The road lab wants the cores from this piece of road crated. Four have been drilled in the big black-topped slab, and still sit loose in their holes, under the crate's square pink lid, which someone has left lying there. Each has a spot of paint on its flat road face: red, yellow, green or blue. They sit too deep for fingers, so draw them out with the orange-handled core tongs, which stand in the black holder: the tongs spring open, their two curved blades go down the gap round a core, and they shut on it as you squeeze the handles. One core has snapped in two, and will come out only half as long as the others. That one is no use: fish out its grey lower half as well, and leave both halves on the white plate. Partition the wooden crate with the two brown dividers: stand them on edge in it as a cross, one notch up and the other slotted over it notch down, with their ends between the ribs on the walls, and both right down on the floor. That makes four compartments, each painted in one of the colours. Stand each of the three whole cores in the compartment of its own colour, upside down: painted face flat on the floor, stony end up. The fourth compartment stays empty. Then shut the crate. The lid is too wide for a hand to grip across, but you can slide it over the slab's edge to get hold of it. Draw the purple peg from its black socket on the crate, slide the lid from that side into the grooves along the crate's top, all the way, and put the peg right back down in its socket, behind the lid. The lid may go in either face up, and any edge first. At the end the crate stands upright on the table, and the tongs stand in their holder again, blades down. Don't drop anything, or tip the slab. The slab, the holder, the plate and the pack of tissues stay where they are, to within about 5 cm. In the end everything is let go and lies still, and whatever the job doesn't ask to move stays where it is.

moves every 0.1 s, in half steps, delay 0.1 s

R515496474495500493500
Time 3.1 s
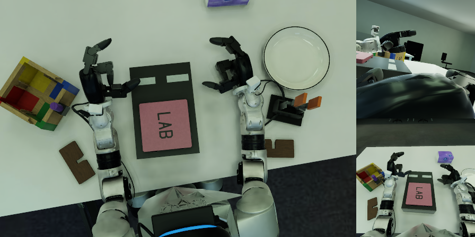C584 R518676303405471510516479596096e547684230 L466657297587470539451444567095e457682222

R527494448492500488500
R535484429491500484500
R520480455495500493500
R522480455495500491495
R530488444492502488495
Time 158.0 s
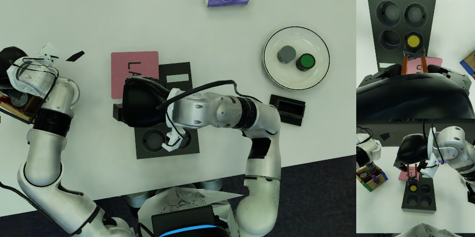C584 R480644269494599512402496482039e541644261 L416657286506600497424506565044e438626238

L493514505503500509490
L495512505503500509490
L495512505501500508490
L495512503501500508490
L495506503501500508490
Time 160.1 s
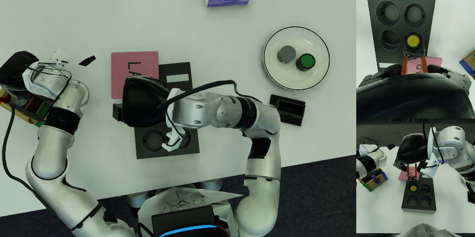C584 R480644269494599512402496482039e541644261 L415666287499600496424502565044e439632240

L502520500
L502522500501500496490
L500524500499500492490
L502522502500500490490
L500518502500500490490
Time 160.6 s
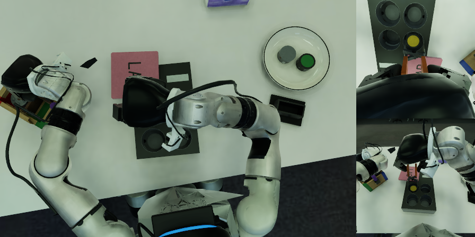C584 R480644269494599512402496482039e541644261 L415671286501600496424503565044e438635240

L502516502500500490490
L502516502498500489490
L502518502498500489490
L500516500498502489490
L500510500499500492490
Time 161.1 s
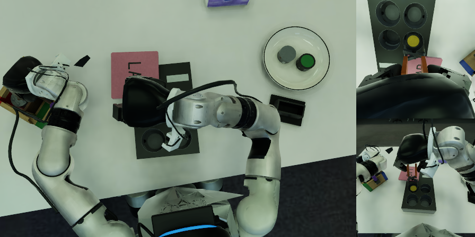C584 R480644269494599512402496482039e541644261 L414675287506600494424509565044e439637240

L504504501501502494490
hold
hold
hold
hold
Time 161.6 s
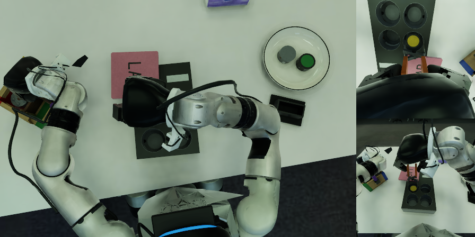C584 R480644269494599512402496482039e541644261 L415676287508600494425510565044e438638240

hold
hold
hold
hold
L498500500500500500515
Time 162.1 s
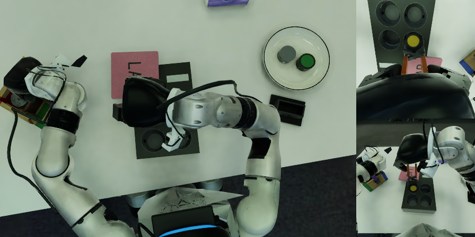C584 R480644269494599512402496482039e541644261 L415676287509599495425510565044e438638240

L498500500500500500515
L500500500500500500510
L500500500498500500508
L500502500498500500507
L500502500498500500506
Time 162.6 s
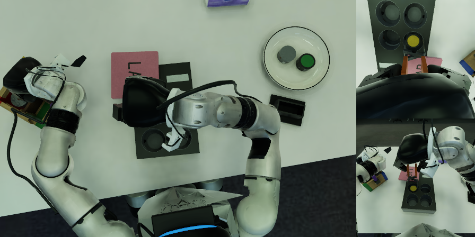C584 R480644269494599512402496482039e541644261 L414676286509599494424510565048e438637240

L504500503500500500505
L504488501500500500505
L502476500500500500505
R500504502498502498500 L500466500500500500505
R502510502499504496500 L498466498500500502505
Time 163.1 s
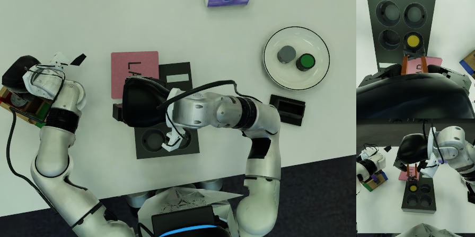C584 R480644269494599512402496482039e541644261 L415673287510599495425511565049e438636240

R502510502 L496478497500500502505
R502506502 L496490497500500502505
R502516500 L496496499500500502505
R502526500 L496496499500500502505
R500532500 L496496501500500502505
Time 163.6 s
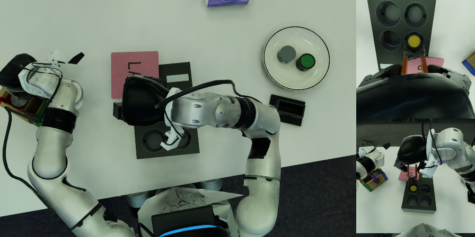C584 R480647270496599511401497484039e541645260 L415670286510599494425512565049e438634240

R500532500 L496494501502500502505
R500534500 L496496501502500502505
R500534500 L500498500500500500505
R502522500 L500498500500500500505
R502510500 L500500500500500500505
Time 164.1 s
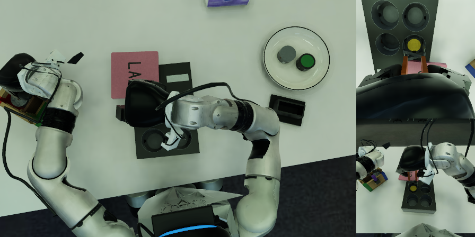C584 R480653270496599511401497484039e542649260 L415670287509599494425511565049e438634240

L500500500500500500505
L500500500500500500505
R502502498500500500460 L500500500500500500505
R502502498500500500460 L500500500500500500505
R500502498500500500470 L500500500500500500505
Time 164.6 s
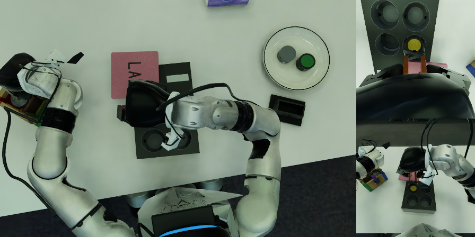C584 R480653270495599511401497484034e542649260 L415670287509599494425511565049e438634240

R500502500500500500470 L500500500500500500505
R500502500500500500470 L500500500500500500505
L500500500500500500505
L500500500500500500505
R500482500 L500500500500500500505
R500464500 L500500500500500500505
R500448500 L500500500500500500505
R498442498 L500500500500500500505
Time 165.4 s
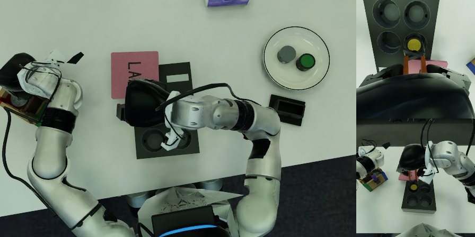C584 R481649270496599513401498485034e541647260 L415670287509599494425511565049e438634240

R499444496 L500500500500500500505
R501450496 L500500500500500500505
R501458496 L500500500500500500505
R500466498 L500500500500500500505
R498470498 L500500500500500500505
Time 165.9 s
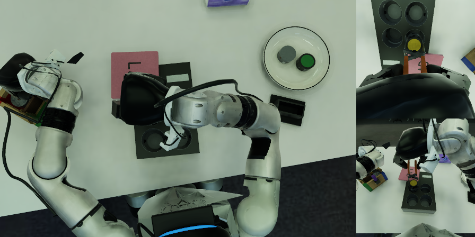C584 R481640270496599513401498485034e539640261 L415670287509599494425511565049e438634240

R498474498 L500500500500500500505
R498476498 L500500500500500500505
R498476498 L500500500500500500505
R498476498 L500500500500500500505
R499478496 L500500500500500500505
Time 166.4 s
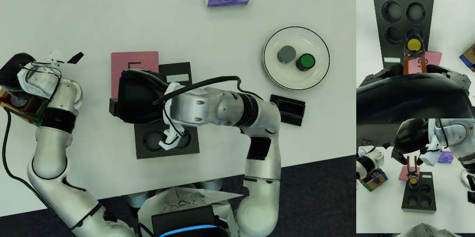C584 R480635270496599512401498485034e538637261 L415670287509599494425511565049e438634240

R499484496 L500500500500500500505
R499490496 L500500500500500500505
R498492498 L500500500500500500505
R498492498 L500500500500500500505
R498492498 L500500500500500500505
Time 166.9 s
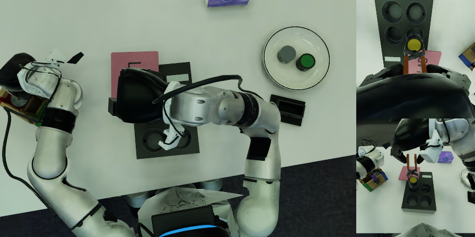C584 R481634270496599512401498485034e538636261 L415670287509599494425511565049e438634240

R499492496 L500500500500500500505
R500496498 L500500500500500500505
L500500500500500500505
L500500500500500500505
L500500500500500500505
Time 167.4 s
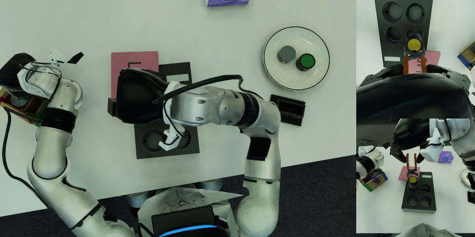C584 R480634270496599512401498484034e538636261 L415670287509599494425511565049e438632239

L500500500500500500505
R493486505496500513490 L509472495507498485506
R488474510493498527490 L517444493513498470506
R483468513489498539490 L526434490517498458508
R483470513489498541490 L532440491516502454507
R483470513491498541490 L530448491516502454508
R483472515491498541490 L528450491516502454507
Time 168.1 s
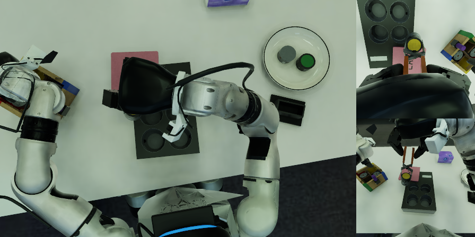C584 R477628272471596505405472484034e538639261 L417655285533594508426521564051e434626234

R483476515491498541490 L526458490516504454508
R483478515491498541490 L524460490516504454508
R483480515491498541490 L522466490516504452509
R483482515493498541490 L520468489516504452508
R483486515493498541490 L518474491516504452508
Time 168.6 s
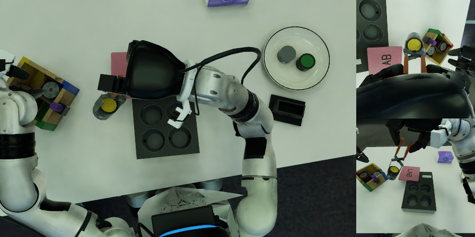C584 R473623276443582495419442486034e537646261 L420646282562577519435536567055e431623228

R481490513493498541490 L516478491516504452507
R481492513493498541490 L514484488516504452508
R482494511493498539490 L514486488515504452508
R484496511493498539490 L514490488515506452509
R482500511493498539490 L512492488515506452508
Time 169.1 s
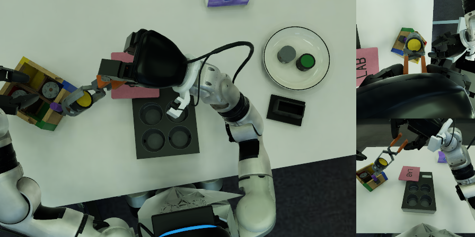C584 R470622279422562489439421492034e535653259 L421643279581553526447546571059e429624224

R482504509495498542490 L508492487515506452507
R482506509495498542490 L510492488515506450506
R481508507495498540490 L508492487513504449506
R481508507495498540490 L509492485513504449506
R486506500500498524490 L509490485511504451505
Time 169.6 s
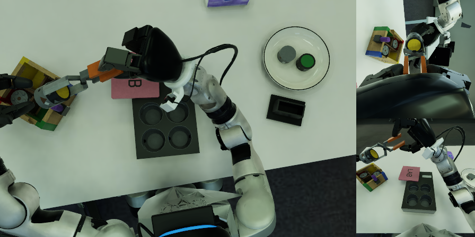C584 R466624283406530485470405500034e530661256 L420643275594517529466557575062e426627222

R491502492502496511490 L507488485511502451505
R494498489504496503490 L507484485511502451505
R494498487 L506484487510502453505
R494498487 L506484489508502465505
R495496485504496501490 L508484491507500471505
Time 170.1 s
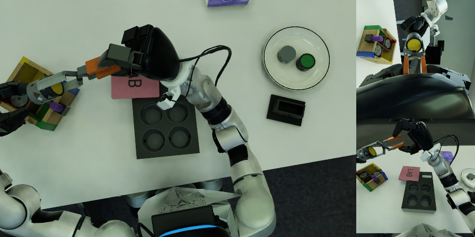C584 R465625284404526486474403501034e529662255 L420641272594486531484561578062e425630221

R496498487 L510484492507502469505
R497498491 L508484489506500467505
R499500496 L509486493507502473505
L507490497505502483505
L506492499504504490500
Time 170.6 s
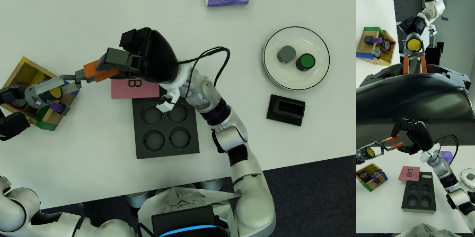C584 R465624282405526484474403498034e529662255 L421639270590470531493561579062e424631219

L504494499503502494500
L506498499
L506500501
L504496501
hold
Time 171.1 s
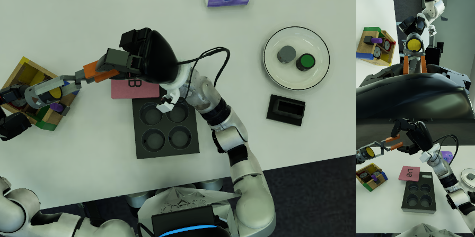C584 R465624282405526485474403499034e529662255 L422639270590469531494560579062e424631219

hold
hold
hold
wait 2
L510494504498502500500
L517490505
